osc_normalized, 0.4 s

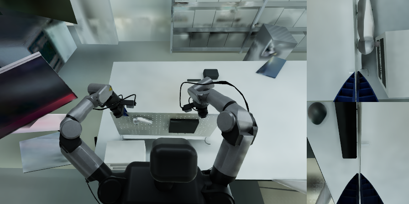R 432 -260 373, 1 -23 -97, 100 1 1, 2. L 433 224 372, 1 -35 -94, -100 0 -1, 1. Camera -103 23 1306, 56 3 -83, 2 -100 -2

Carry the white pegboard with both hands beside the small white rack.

[-0.007, 0.113, -0.001, 0.000, 0.000, 0.000, 1.00, -0.013, 0.113, -0.003, 0.000, 0.000, 0.000, 1.00]
